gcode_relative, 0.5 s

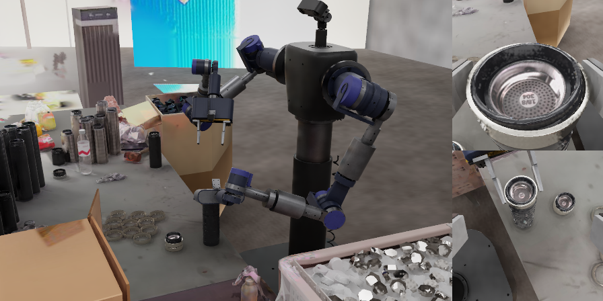R 392 -2 369, 26 56 -79, 91 -42 1, 83. L 429 109 202, -8 -93 -37, -99 12 -8, 68. Camera 939 1675 974, -32 -88 -34, -94 34 0

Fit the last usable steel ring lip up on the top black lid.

T1 G91 G1 X0.0 Y0.0 Z0.0 A0.0 B0.0 C0.0 S84.0
T2 G91 G1 X-0.4 Y-0.9 Z-3.1 A-0.1 B1.0 C0.5 S62.2
